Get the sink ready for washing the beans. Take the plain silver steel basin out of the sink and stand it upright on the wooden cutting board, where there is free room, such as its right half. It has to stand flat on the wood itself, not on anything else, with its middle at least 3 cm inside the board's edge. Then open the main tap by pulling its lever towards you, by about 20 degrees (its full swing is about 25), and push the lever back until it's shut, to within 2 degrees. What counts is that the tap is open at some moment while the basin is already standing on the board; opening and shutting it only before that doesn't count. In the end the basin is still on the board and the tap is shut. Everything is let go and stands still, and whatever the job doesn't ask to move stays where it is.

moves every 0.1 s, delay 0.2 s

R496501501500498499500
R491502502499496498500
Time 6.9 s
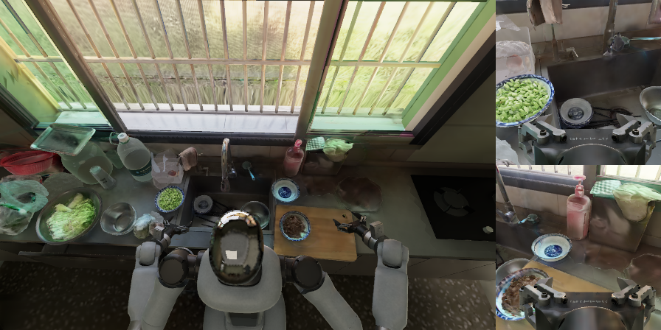C555 R613770365475560576595499533102e603730224 L412806377525557578595500470102e403758228

R480506504498492496500e511477505
R471508506498489493500e515472508
R463512507496486491500
R457512509496484491500
R454512511497483491495
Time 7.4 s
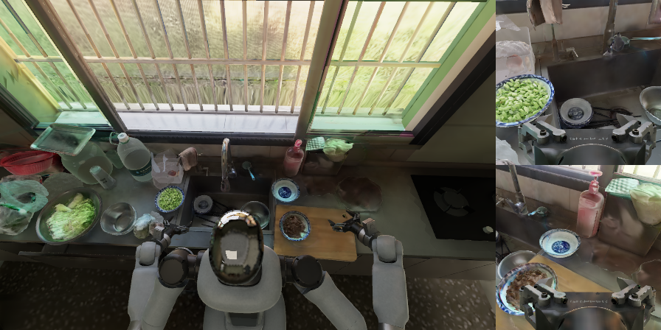C555 R604773367470565570589492546102e608724228 L412806377525557578595500470102e403758228

R454513510497483491495
R454514509496482490489
R453515509496482490491
R453515510497483491486
R453516510497483491490
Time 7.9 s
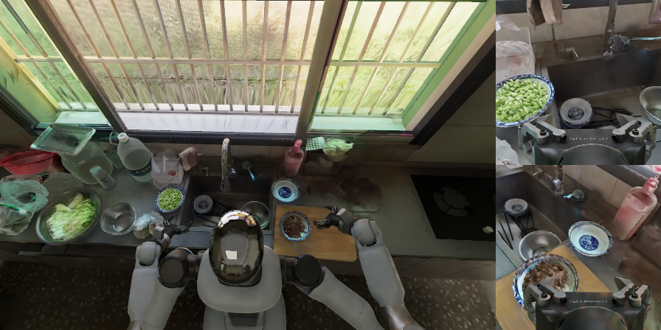C555 R582780372464575555569482570092e621720243 L412806377525557578595500470102e403758228

R453518509496483491485
R453518508496482491489
R454519508496482490485
R455520508497483490490
R456520507497483491485
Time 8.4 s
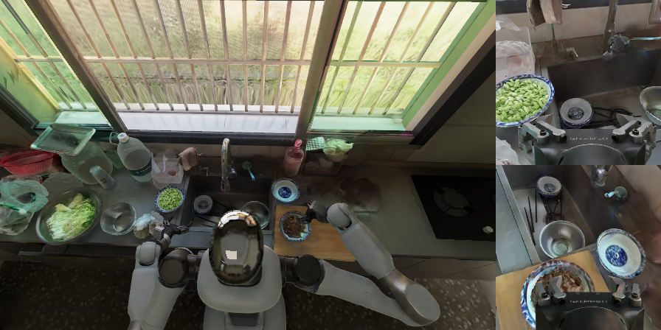C555 R561789377464585540542477588072e632716271 L412806377525557578595500470102e403758228

R458521506496483491489
R463522508496484490485
R466523510497484488490e481446594
R471525510497483487488e471453588
R471525509497483488492
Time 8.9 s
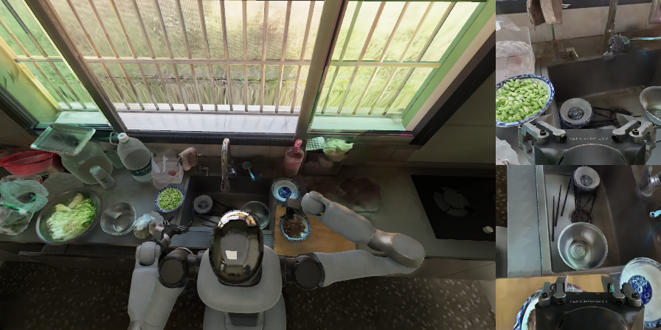C555 R540799381468592524512478597050e632709309 L412806377525557578595500470102e403758228

R472527508497483489492
R473528506496483490495
R476529506496484490500e446478561
R478529506497484490500e441478555
R484530507497483489500
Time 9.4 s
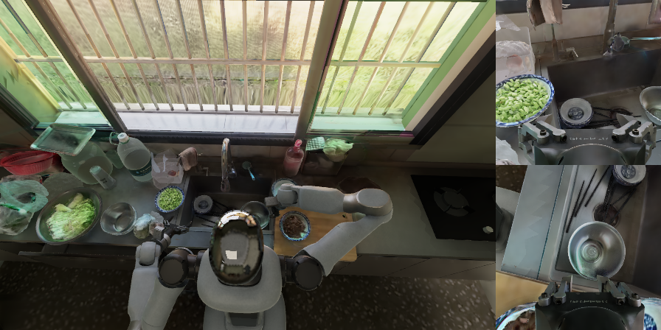C555 R525813384480597510479486597040e612696345 L412806377525557578595500470102e403758228

R486532506497484490500
R489536504497485490500
R491539502497486491500e444505532
R496544501498489493500e454513525
R503548502499492494500
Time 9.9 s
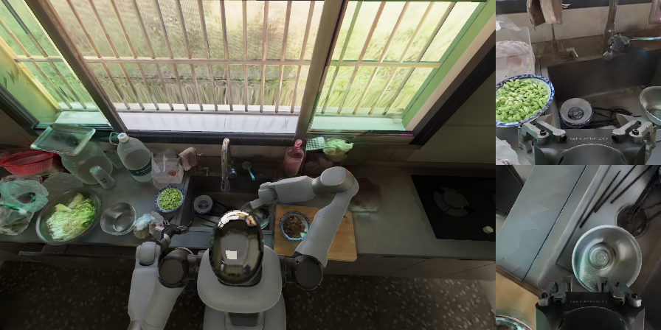C555 R518829386495600501451496587040e588695366 L412806377525557578595500470102e403758228

R506547498498497497500
R507543498
R508531498
R506520497
R502509500
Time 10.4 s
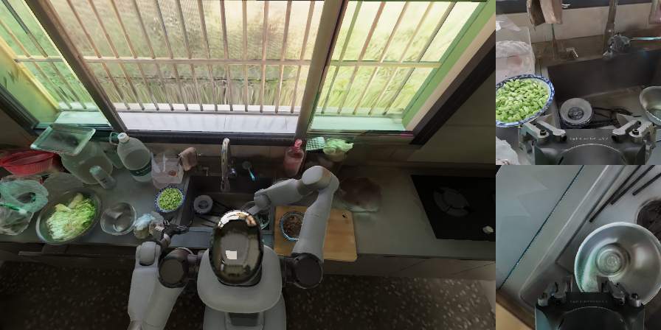C555 R521850385500600500446500584040e577704373 L412806377525557578595500470102e403758228

R501504500
hold
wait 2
R500505500
R501510499
R503520497
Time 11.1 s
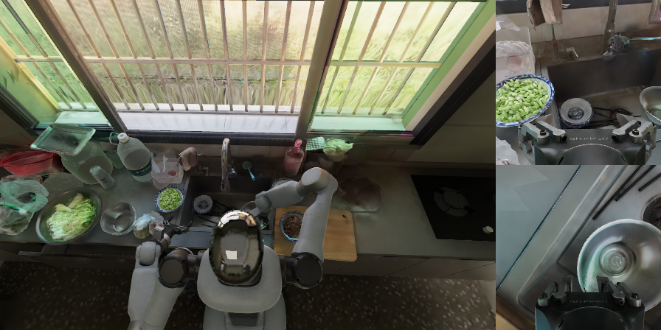C555 R522853385500600500446500584040e576709373 L412806377525557578595500470102e403758228

R504527496
R504530496
R502529498
R501525499
R500521499
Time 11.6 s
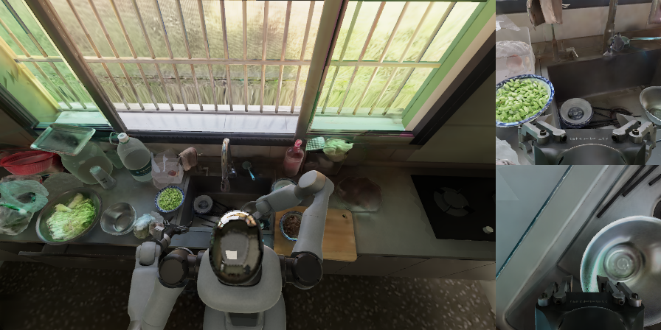C555 R523865384500600500446500584040e575716374 L412806377525557578595500470102e403758228

R500514500
R500509501
R500504501501499500461
R500501500501499500461
R500500499500500500472
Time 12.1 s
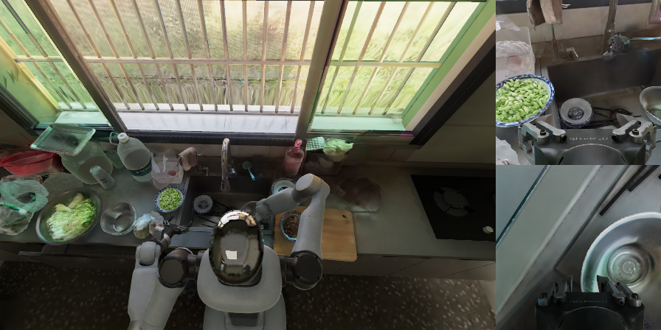C555 R523871384500600500445500584028e573722375 L412806377525557578595500470102e403758228

R500500498499500500482
R500500498499500500482
R500500498499500500482
R500500498
R500500498
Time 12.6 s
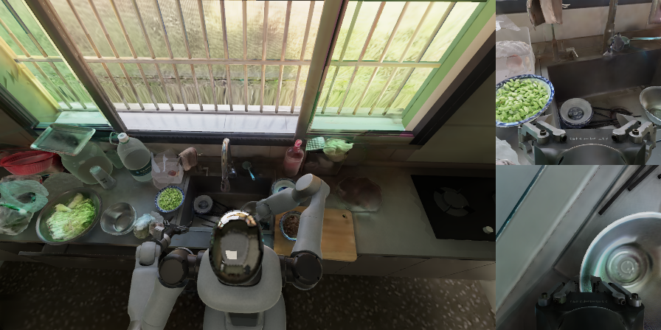C555 R523871385500600500445500584019e573721375 L412806377525557578595500470102e403758228

R500500498
R500500498
R500501498
R500501498
R500500498
R500500497
R500501497
R500501497
R500500497
R500500498
R500500498
R501494498
R501488498
R501472500
R501460504
R501455507502500500486
R501455506502500500489
R501466505501501500492
